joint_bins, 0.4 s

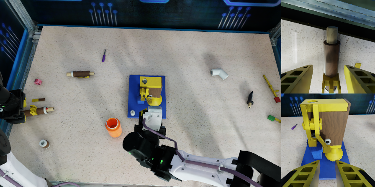R joints 66 106 51 16 61 35, 300 6 111, 95 0 -31, -1 -100 -1, 22. L joints 32 113 80 -58 1 -72, 307 488 41, -1 -2 -100, 97 23 -2, 48. Camera 34 34 826, 43 1 -90, 4 -100 1

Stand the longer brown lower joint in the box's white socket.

128 128 128 128 128 128 59 128 128 127 129 128 128 131
